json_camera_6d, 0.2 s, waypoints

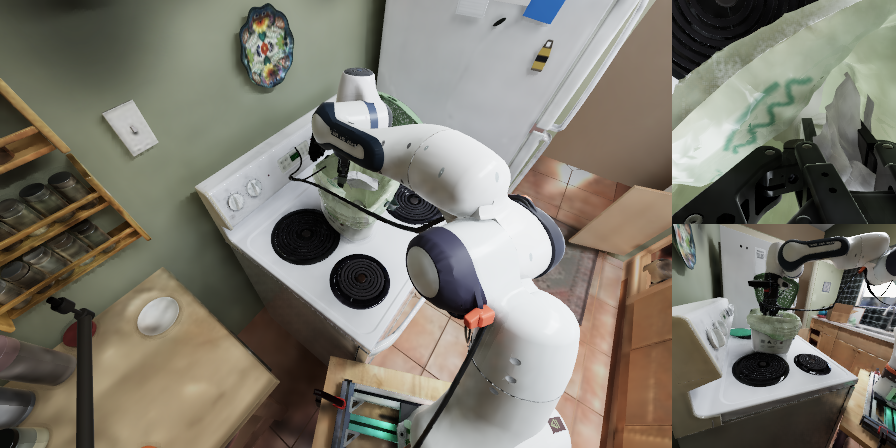R 15 -141 886, -12 59 80, 7 -79 60, 26. Camera 799, 0 -60 -80
{"arm": {"position": [0.015, -0.141, 0.886], "rotation": [-0.990, -0.129, -0.050, 0.073, -0.794, 0.603], "gripper": 0.026}}

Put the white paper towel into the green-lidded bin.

{"arm": {"position": [0.028, -0.107, 0.915], "rotation": [-0.992, -0.116, -0.057, 0.058, -0.793, 0.606], "gripper": 0.000}}
